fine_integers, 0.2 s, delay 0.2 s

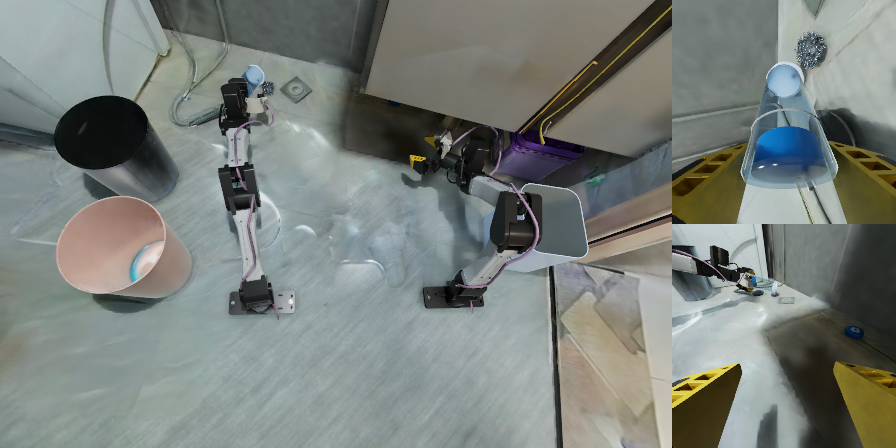R 480 -214 148, 62 74 -27, 77 -64 0, 94. L 734 405 96, 93 4 -37, -37 0 -93, 71. Camera -119 185 1045, 34 -10 -93, -4 -99 10
48008,-21366,14815,-19616,-9188,-14902,9413,73399,40519,9571,-14954,14528,-9681,7062

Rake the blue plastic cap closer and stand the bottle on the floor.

47987,-21362,14796,-19602,-9195,-14900,9414,72489,37943,9210,-13667,15599,-10729,4995
